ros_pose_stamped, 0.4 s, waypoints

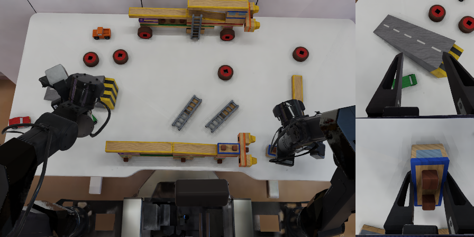R 206 -279 20, 0 0 -100, -98 19 0, 31. L 328 304 203, 68 34 -65, 48 -88 5, 47. Camera -1 33 954, 32 0 -95, 0 -100 0
right_pose: {position: {x: 0.2064, y: -0.2795, z: 0.0204}, orientation: {x: 0.635, y: -0.772, z: -0.002, w: 0.001}}
right_gripper: {position: 0.0312}
left_pose: {position: {x: 0.3285, y: 0.3038, z: 0.2027}, orientation: {x: -0.877, y: -0.233, z: -0.412, w: 0.082}}
left_gripper: {position: 0.0471}

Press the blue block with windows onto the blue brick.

right_pose: {position: {x: 0.2041, y: -0.2562, z: 0.0902}, orientation: {x: 0.645, y: -0.764, z: -0.001, w: 0.002}}
right_gripper: {position: 0.0000}
left_pose: {position: {x: 0.3285, y: 0.3037, z: 0.2025}, orientation: {x: -0.877, y: -0.233, z: -0.412, w: 0.082}}
left_gripper: {position: 0.0473}
